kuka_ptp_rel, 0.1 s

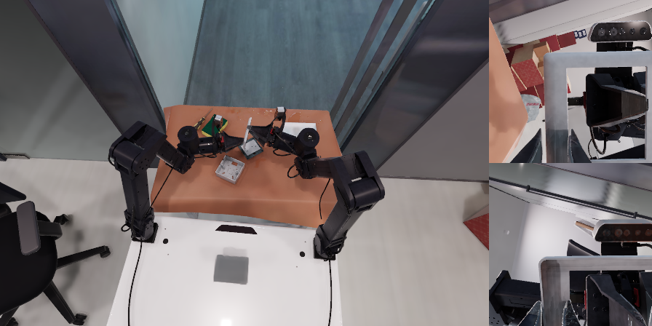R joints 23 96 36 73 -52 85, 314 -24 265, 24 96 11, 24 5 -97, 17. L joints -26 109 35 77 51 -76, 313 3 193, 23 -97 1, -25 -5 97, 16. Camera -177 -40 979, 46 3 -89, 9 -100 1

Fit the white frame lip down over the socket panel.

R: GRIP(3.7)
L: GRIP(8.0)
